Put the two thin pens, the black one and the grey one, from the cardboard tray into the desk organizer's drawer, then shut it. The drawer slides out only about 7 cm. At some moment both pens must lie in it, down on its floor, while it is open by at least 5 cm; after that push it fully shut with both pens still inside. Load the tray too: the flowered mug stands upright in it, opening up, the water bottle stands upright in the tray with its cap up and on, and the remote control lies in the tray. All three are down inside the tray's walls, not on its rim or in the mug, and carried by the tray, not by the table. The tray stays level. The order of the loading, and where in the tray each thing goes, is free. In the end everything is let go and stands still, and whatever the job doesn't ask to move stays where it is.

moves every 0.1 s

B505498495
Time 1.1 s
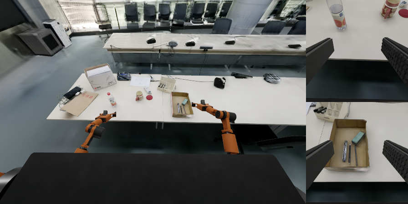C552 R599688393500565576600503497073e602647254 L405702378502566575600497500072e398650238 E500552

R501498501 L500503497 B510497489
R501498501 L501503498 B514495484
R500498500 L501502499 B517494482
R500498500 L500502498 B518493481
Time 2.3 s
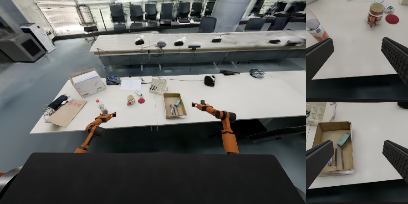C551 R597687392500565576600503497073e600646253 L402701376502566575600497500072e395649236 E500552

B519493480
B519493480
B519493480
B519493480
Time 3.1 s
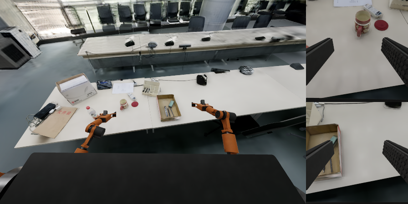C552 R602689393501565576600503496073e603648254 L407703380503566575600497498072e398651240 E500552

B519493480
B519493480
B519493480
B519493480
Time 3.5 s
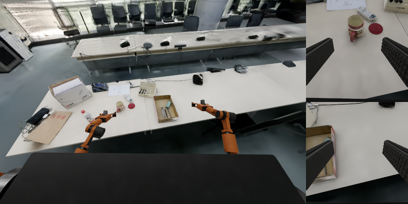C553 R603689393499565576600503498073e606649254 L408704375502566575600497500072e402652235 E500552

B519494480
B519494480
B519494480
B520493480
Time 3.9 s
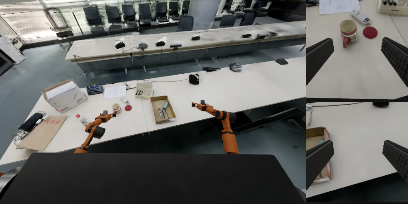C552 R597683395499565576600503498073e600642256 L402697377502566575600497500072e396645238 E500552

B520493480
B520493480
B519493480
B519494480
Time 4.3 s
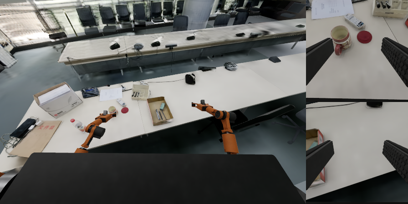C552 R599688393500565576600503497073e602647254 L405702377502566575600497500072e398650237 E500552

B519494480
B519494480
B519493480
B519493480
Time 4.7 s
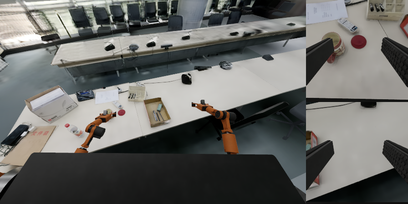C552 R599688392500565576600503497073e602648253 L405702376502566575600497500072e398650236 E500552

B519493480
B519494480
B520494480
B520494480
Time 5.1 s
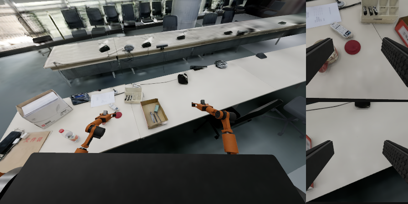C552 R601688391500565576600503497073e603647252 L406702375502566575600497499072e399650235 E500552

B520494480
B519493480
B519493480
B519493480
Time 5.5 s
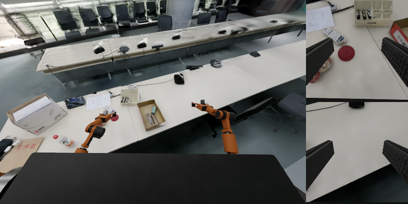C552 R600689392500565576600503498073e603648253 L405703376502566575600497500072e399651236 E500552

B519494480
B519494480
B519494480
B519494480
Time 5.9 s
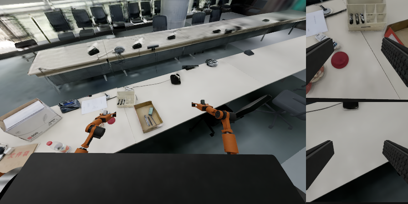C552 R604689395500565576600503497073e607649256 L409704379502566575600497500072e403652239 E500552

B519494480
B520494480
B520494480
B520493480
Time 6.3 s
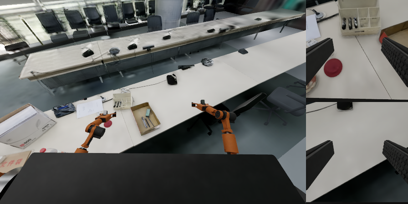C552 R599688395500565576600503498073e602648256 L404702378502566575600497500072e398651238 E500552

B520493480
B519493480
B519494480
B519494480
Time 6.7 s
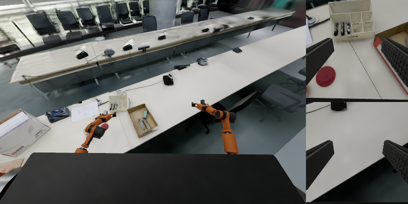C551 R601683399500565576600503497073e604643259 L406698383502566575600497500072e399646243 E500552

B519494480
B519494480
B519494480
B519494480
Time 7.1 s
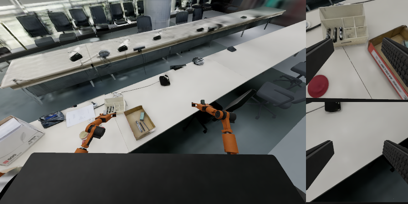C552 R601686396500565576600503498073e604646257 L406700379502566575600497500072e400648239 E500552

B519494480
B520494480
B520494479
B520494479
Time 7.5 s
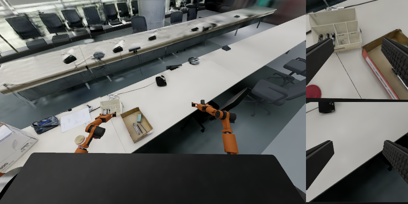C552 R606687390500565576600503497073e608646251 L411701374502566575600497500072e404649234 E500552

B520494480
B519494480
B519494480
B519494480
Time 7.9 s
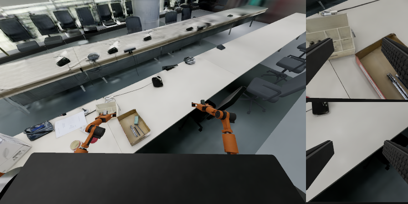C552 R597690394500565576600503497073e600650255 L403705379503566575600497499072e395653239 E500552

B519494480
B519494480
B520494480
B520494480
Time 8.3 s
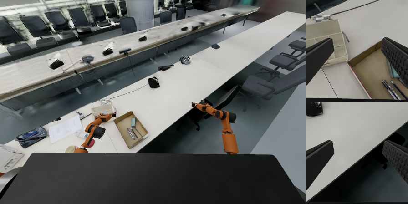C552 R599688392500565576600503497073e601648253 L404702377503566575600497499072e397650238 E500552

B520494480
B520494480
B519494480
B519494480
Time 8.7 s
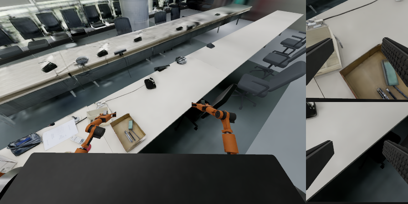C552 R599691392500565576600503498073e602651253 L404706376502566575600497500072e397654236 E500552

B519494480
B519494480
B515495485
B510497491
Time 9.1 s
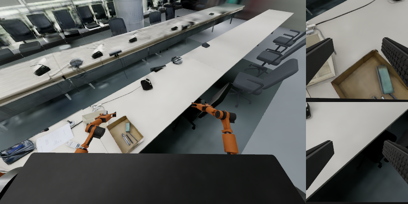C552 R600688395499565576600503498073e603647256 L405702378502566575600497500072e399650238 E500552

B506499495
hold
hold
hold
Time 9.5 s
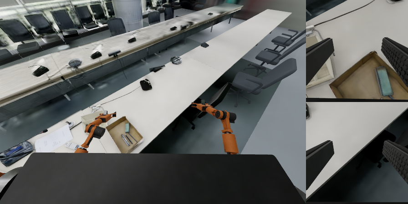C552 R602690392499565576600503498073e607649253 L408704374501566575600497501072e402652234 E500552

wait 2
L491506494498498500495
L481512487497496500495
L478515484496495500492
L478516484496495499495
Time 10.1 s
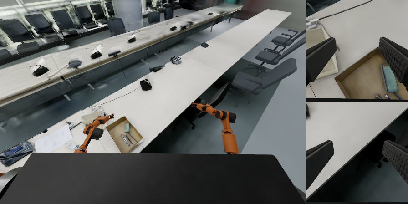C552 R602690392499565576600503498073e607649253 L401708369498569572600496507065e402652232 E500552

L477516484496494499492
L477516483496494500495
L478516484496495500492
L478516484496495500495
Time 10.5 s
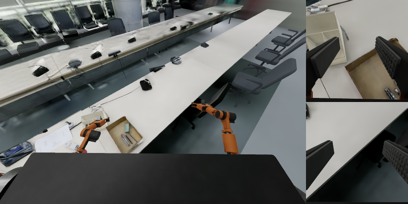C552 R602690392499565576600503498073e607649253 L391715363492573568599497515055e401652229 E500552

L478515484497495500491
L477516483496495500495
L476516483496495500492
L478515485496495499495
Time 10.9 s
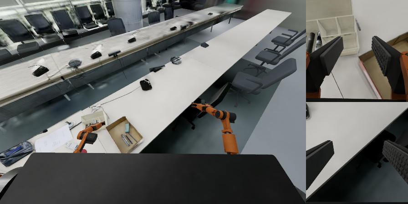C552 R602690392499565576600503498073e607649253 L381723355487577563597497523045e399652227 E500552

L477516483496494499492
L477515483496494500495
L477516484496495500492
L478516485496495500495
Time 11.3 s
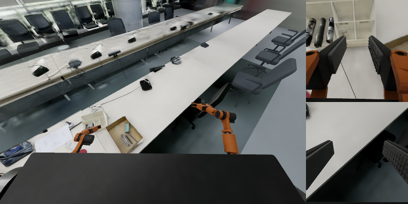C552 R602690392499565576600503498073e607649253 L371730348483581557595498531035e398651226 E500552

L479518486496494500491
L479521487496494500494
L489512493498497500500
L494513499
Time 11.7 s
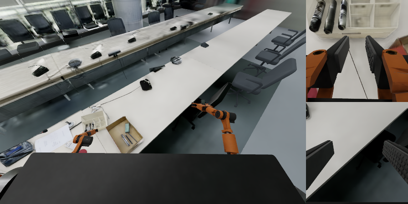C552 R602690392499565576600503498073e607649253 L364738343480583551593500537027e397651227 E500552

L494518500
L493517499
L496508500
L499507502
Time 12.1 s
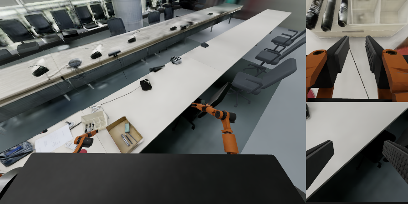C552 R602690392499565576600503498073e607649253 L362743343480583551593500537027e396651228 E500552

L499509503
L499509502
L500507502
L500505502
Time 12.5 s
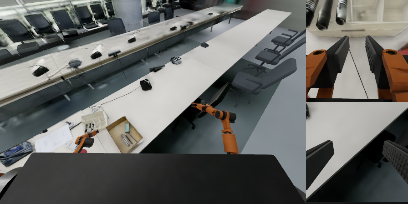C552 R602690392499565576600503498073e607649253 L362747344480583551593500537027e396651230 E500552

L499505502
L499505501
L500504501
L500504501
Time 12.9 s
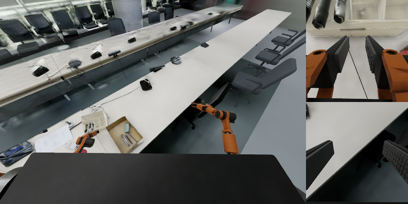C552 R602690392499565576600503498073e607649253 L362749344480583551593500537027e397651232 E500552

L500502501
hold
hold
hold
L497505503
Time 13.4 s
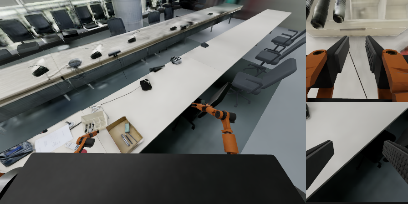C552 R602690392499565576600503498073e607649253 L362750345480583551593500537027e397651232 E500552

L494508505
L494507505
L497503503
L498503503
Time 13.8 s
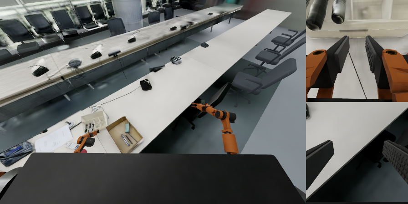C552 R602690392499565576600503498073e607649253 L360752346480583551593500537027e396651235 E500552

L497504503
L497503503
L497503502
L498503502
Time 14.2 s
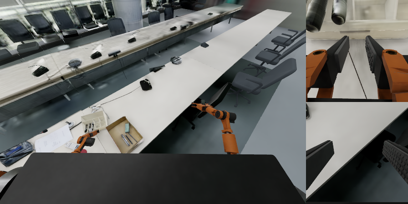C552 R602690392499565576600503498073e607649253 L359754347480583551593500537027e395651237 E500552

L498503503
L498503503
L499501501
hold
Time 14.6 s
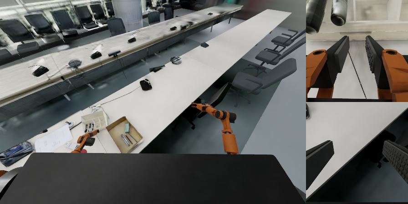C552 R602690392499565576600503498073e607649253 L358755348480583551593500537027e395651239 E500552

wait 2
L499500502
L497500503
L497500504
L497500504
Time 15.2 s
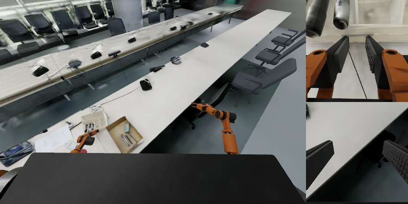C552 R602690392499565576600503498073e607649253 L357755349479583551593500537027e394650240 E500552

L498502503
L499503503
L499504503
L499502502
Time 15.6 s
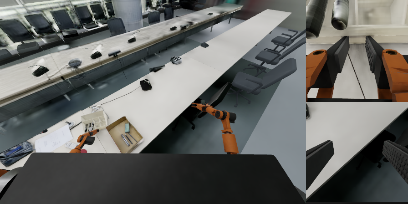C552 R602690392499565576600503498073e607649253 L356756351480583552593500537027e393650242 E500552

L500501500499500499525
L500500500499500499525
L500500500500500500518
L500500500500500500516
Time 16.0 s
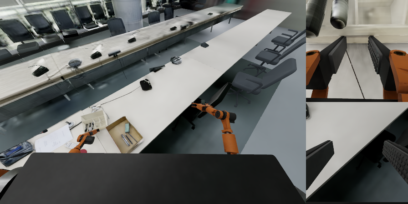C552 R602690392499565576600503498073e607649253 L356756351480584551593499537035e393650242 E500552

L500500500500500500516
L500500500500500500516
L500500500500500500516
L500500500500500500516
L500500500500500500516
L500500500500500500516
L501501498500500500516
L502502496500500500516
L502503494500500500516
L502503494500500500516
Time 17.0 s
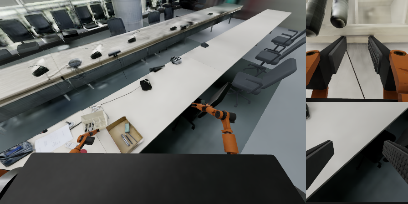C552 R602690392499565576600503498073e607649253 L356756350480583552593499537035e393650241 E500552

L503502493500500500516
L504500491500500500516
L504500490500500500516
L504501490500500500516
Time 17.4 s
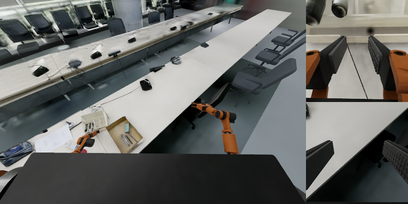C552 R602690392499565576600503498073e607649253 L358756347480583552593499537035e395651238 E500552

L504501490499500500516
L504500490499500500516
L503500490500500500516
L503501490500500500516
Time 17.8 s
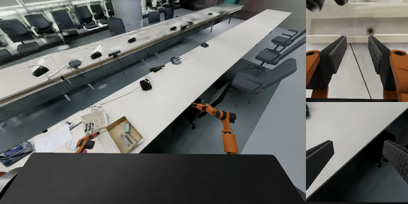C552 R602690392499565576600503498073e607649253 L359756343480583552593499537035e396651234 E500552

L504501490500500500516
L504500491500500500516
L504501490500500500516
L504501490500500500516
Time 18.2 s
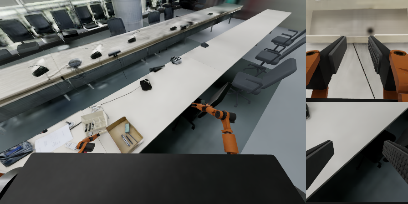C552 R602690392499565576600503498073e607649253 L360756339480583552593499537035e398651230 E500552

L504500490500500500516
L503500490499500500516
L504501490499500500516
L504501491500500500516
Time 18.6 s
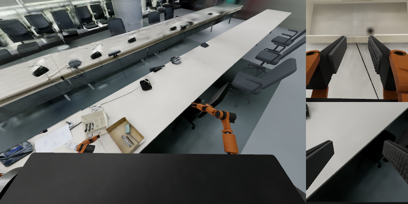C552 R602690392499565576600503498073e607649253 L362756336480583552593499538035e399651227 E500552

L502501494
L501500498
hold
hold
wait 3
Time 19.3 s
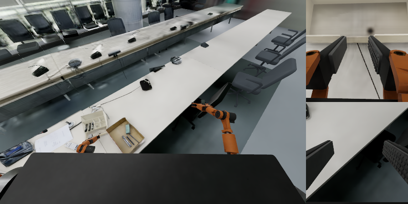C552 R602690392499565576600503498073e607649253 L362756335480583552593499538035e399651226 E500552

L500500500500500500490
L500500500500500500490
L500500499500500500492
hold
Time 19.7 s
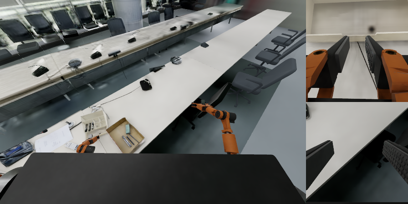C552 R602690392499565576600503498073e607649253 L362757334480583552593500537026e399651225 E500552

hold
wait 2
L500489500
L500478501
L499474499
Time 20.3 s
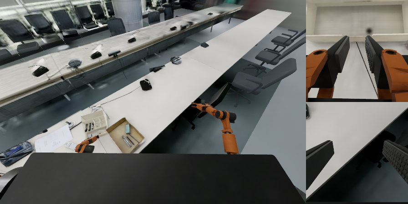C552 R602690392499565576600503498073e607649253 L363751334480583551592499538026e399651222 E500552

L499470500
L500469500
L500469500
L499483500
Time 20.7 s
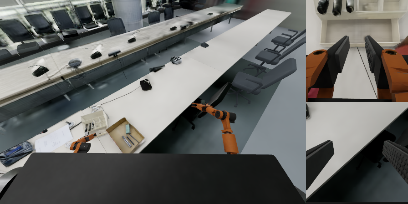C552 R602690392499565576600503498073e607649253 L363739334480583552592499538026e397650218 E500552

L499496500
hold
hold
L514499499498499499500
L528499498496497498500
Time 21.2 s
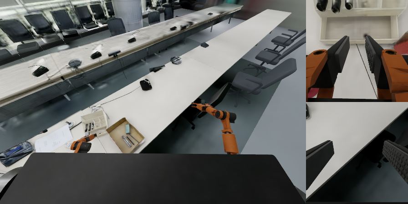C552 R602690392499565576600503498073e607649253 L366739332480585549592499539026e399650218 E500552

L534499498496495497500
L533499498496495497500
L535499498496496497500
L534499498496495498500
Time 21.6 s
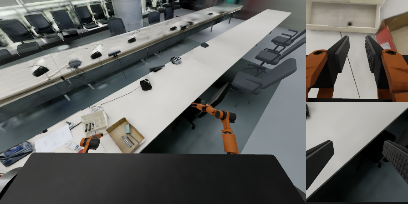C552 R602690392499565576600503498073e607649253 L381739331480589542589498546026e412652221 E500552

L535499498496495498500
L535499499496496497500e515500507
L534499499496495497505e508500507
L534499498496496497505
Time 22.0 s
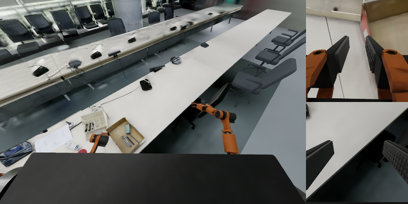C552 R602690392499565576600503498073e607649253 L396739330481592535585497552028e420652225 E500552

L535499498496496497506
L535499498496495497500
L535499498496495497500e501501509
L535499498496495497500e493502509
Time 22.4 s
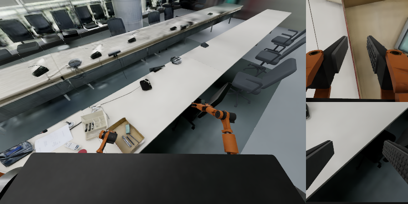C552 R602690392499565576600503498073e607649253 L411739329484595528580497559031e426651229 E500552

L533499498496497498500
L533499498496496498500
L535499499496495497500e504500513
L535499499496496497500e497501514
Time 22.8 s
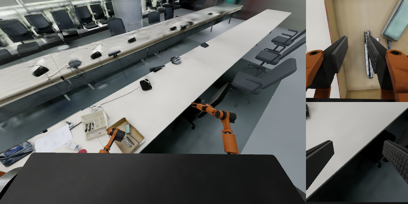C552 R602690392499565576600503498073e607649253 L426739328486597521576497565031e430651234 E500552

L533499498496497498505
L533499498496495497505
L534501499496495497506e503498518
L533504499495495497500e496499521
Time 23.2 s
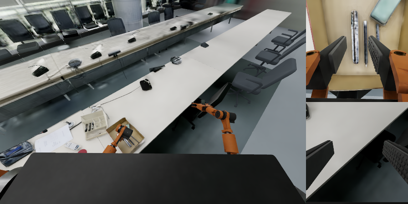C552 R602690392499565576600503498073e607649253 L440739327489599513571498571036e432650241 E500552

L517503499497498498500
L508510502
L509518501499499500500e486501512
L508516501e481502515
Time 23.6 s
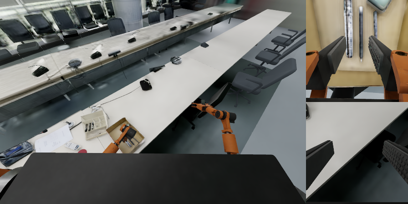C552 R602690392499565576600503498073e607649253 L446745326490599510569500572037e430651246 E500552

L502513503
L499511502
L499509502e485501508
L499508501e481501509
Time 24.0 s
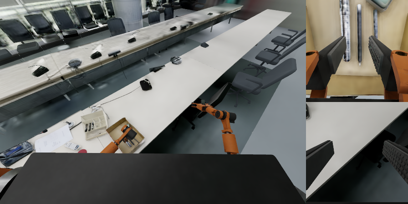C552 R602690392499565576600503498073e607649253 L446749327490599510569500572037e425651249 E500552

L497506501
L498505501
L500505501
L500505501e488500507
